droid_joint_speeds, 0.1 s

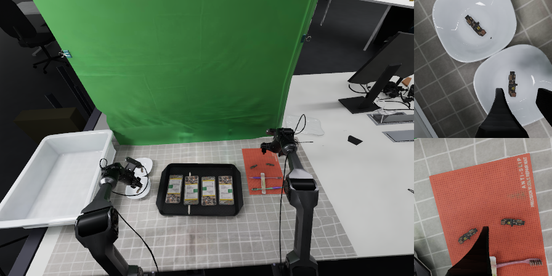R joints -7 131 -122 1 69 7, 526 -348 102, 27 -2 -96, -22 -97 -4, 75. L joints 12 105 -75 -9 47 48, 410 371 85, 30 -3 -95, -48 -87 -12, 41. Camera -85 2 943, 66 -1 -75, -5 -100 -3

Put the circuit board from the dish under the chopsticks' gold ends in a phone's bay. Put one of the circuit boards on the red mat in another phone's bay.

[-0.01, 0.19, -0.09, -0.03, 0.06, 0.05, 0.25, 0.01, 0.16, -0.04, 0.03, 0.06, 0.03, 0.59]
